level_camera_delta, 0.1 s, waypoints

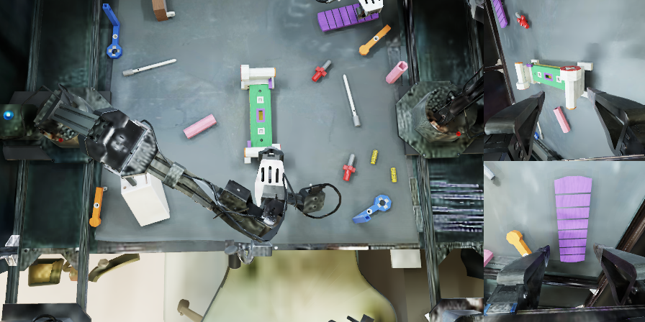R 288 959 591, 0 100 1, -24 -1 97, 62. L 61 917 168, 16 73 67, 1 67 -74, 60. Camera 1039, -1 98 18, 100 1 0

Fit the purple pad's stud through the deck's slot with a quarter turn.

R497505503500500500501 L501514497504500500501
